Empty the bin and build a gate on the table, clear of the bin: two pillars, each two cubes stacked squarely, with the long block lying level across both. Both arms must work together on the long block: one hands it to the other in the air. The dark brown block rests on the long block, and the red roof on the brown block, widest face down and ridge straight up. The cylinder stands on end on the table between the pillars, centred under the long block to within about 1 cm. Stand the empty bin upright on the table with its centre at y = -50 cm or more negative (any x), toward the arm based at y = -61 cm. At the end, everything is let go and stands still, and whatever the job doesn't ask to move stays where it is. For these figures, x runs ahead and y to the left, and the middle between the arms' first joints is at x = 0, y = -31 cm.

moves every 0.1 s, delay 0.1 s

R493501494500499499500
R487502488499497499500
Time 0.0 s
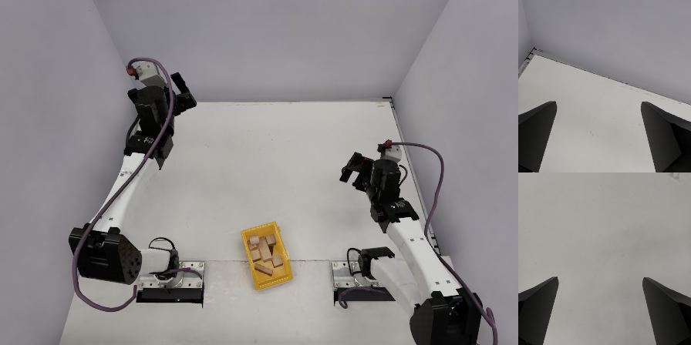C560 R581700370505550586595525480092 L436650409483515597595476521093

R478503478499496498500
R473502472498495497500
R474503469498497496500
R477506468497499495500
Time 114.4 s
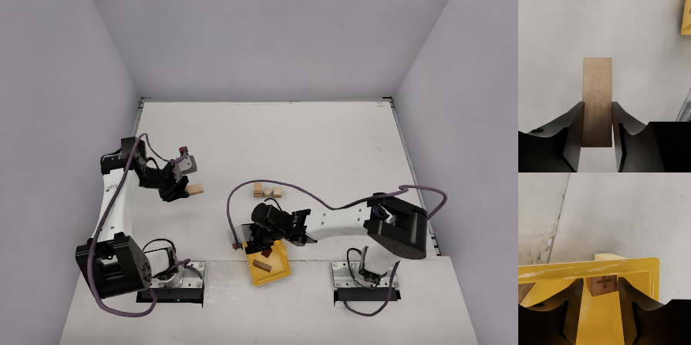C560 R494730323433574495474482595038 L445700354565571526538499408030

R516509475482491489500
R516510476485492490500
R516510477487494490500
R516511479489495491500
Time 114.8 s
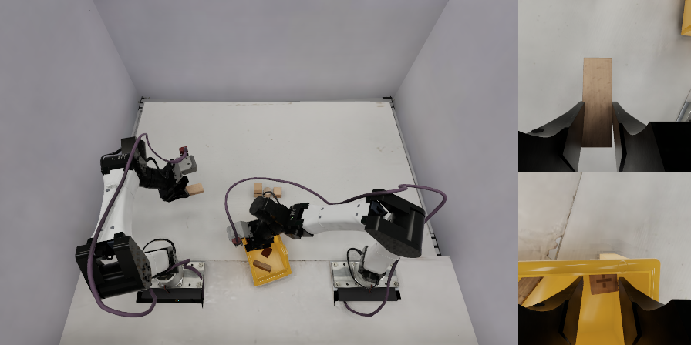C560 R494729322435575486469490594038 L445700354565571526538499408030

R516511480490496491500
R515511481491497491500
R515511482491497491500
R515511483491498491500
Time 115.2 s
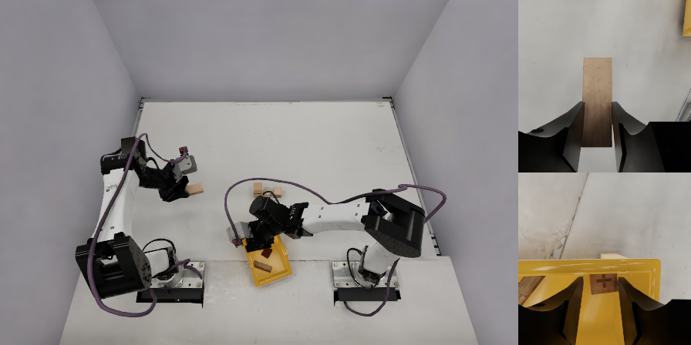C560 R494729321436575484467492594038 L445700354565571526538499408030

R515511485492498491500
R515511487494499491500
R515510489495500492500
R515510490496500492500
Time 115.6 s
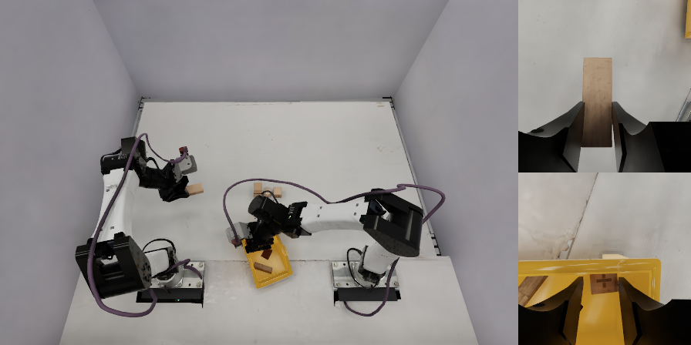C560 R494729319437575480465495593038 L445700354565571526538499408030

R515510491496500493500
R514510492497500493500
R514510493497501493500
R514510493497501493500
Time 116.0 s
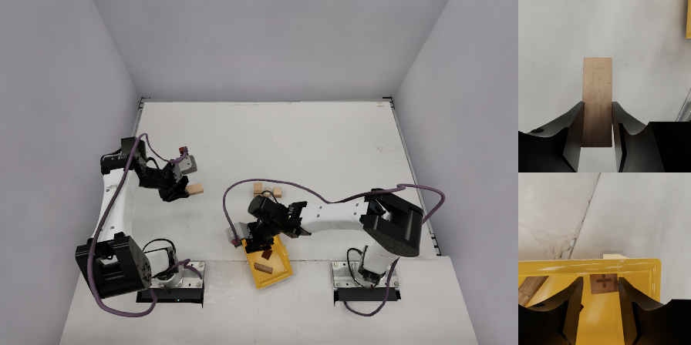C560 R494729319437575479464496593038 L445700354565571526538499408030

R514510493497501493500
R514510493497501493500
R514510493497501493500
R514510493497501493500
R514510493497501493500
R514510493497501493500
R514510493497501493500
R512509494498501494500
R511507495498500495500
R507503497499500496500
R503499498499500498500
R502495499500500499500
R500491501
R499489502
R499488502
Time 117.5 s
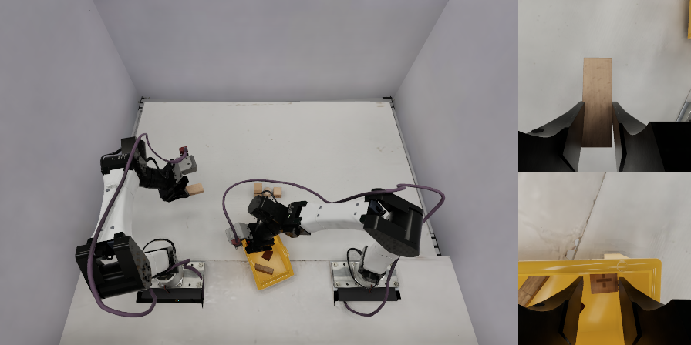C560 R494729318439575476463499593038 L445700354565571526538499408030

R498489504503501502500
R496489505503501503500
R495489506503501503500
R495488506504501504500
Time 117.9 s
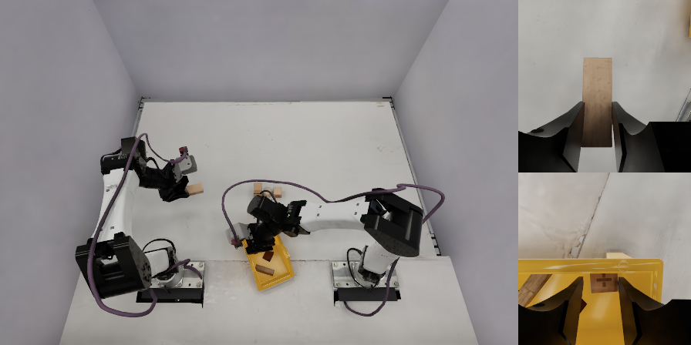C560 R495729317440576475463501593038 L445700354565571526538499408030

R495488506504501504500
R495489506504501504500
R494490506504501504500
R493490507504501504500
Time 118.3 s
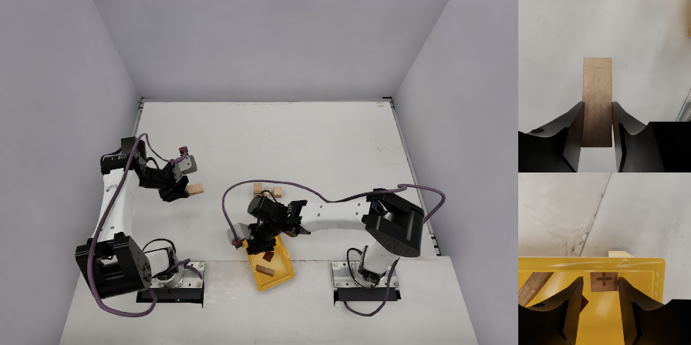C560 R496729316441577475463502593038 L445700354565571526538499408030

R491490507504501505500
R491490508504501505500
R490491507504501505500
R491493506503501504500
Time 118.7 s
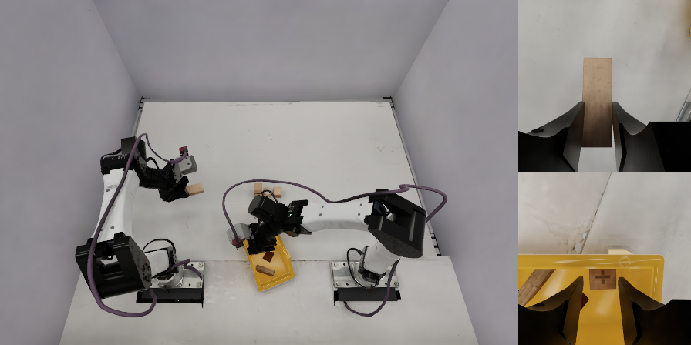C560 R497728317441577476463501593038 L445700354565571526538499408030

R492495505502500504500
R492496504502500504500
R494496503501500503500
R495497502
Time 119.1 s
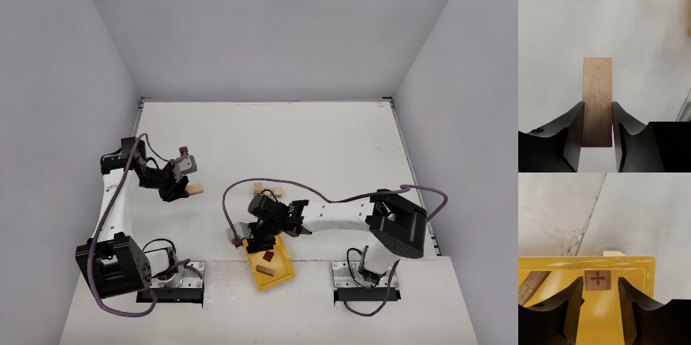C560 R495727318439576477464499593038 L445700354565571526538499408030

R498499501
hold
hold
hold
